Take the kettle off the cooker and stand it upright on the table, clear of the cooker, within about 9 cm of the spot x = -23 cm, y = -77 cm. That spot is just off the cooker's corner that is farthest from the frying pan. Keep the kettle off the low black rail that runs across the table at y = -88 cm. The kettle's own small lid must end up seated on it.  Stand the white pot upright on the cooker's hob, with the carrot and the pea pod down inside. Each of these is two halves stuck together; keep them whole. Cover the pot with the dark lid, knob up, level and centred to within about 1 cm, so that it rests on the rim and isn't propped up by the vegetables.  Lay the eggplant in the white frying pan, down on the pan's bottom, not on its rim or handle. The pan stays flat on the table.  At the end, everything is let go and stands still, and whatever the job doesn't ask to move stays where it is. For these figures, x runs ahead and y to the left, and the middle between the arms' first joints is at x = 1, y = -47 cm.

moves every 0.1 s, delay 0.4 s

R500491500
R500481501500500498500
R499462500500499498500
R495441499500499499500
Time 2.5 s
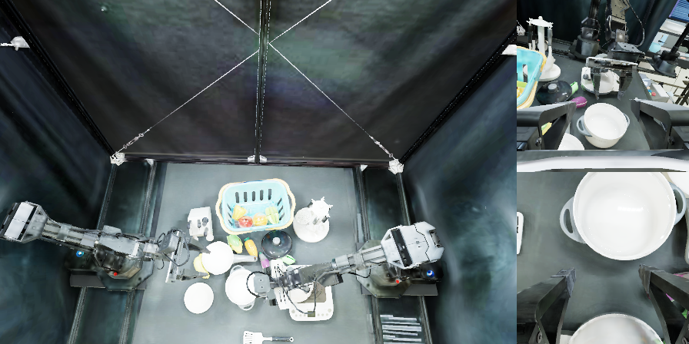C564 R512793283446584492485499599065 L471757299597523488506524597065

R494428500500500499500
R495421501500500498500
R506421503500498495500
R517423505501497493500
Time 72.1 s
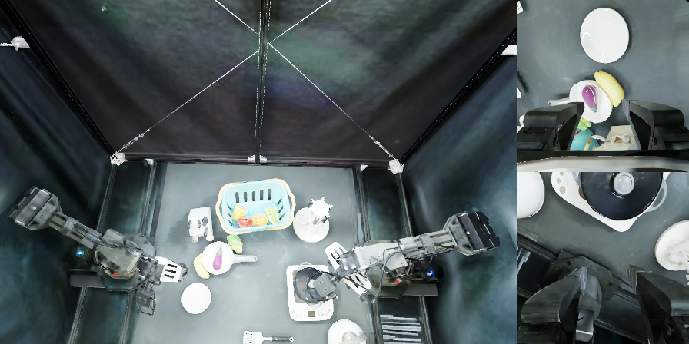C564 R571758292501600499444501583041 L448776295540592499588461473044

hold
hold
hold
hold
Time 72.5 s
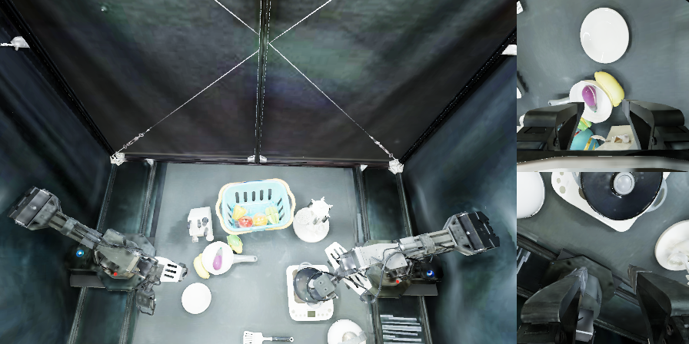C564 R571758292501600499444501583041 L448776295540592499588461473044

done
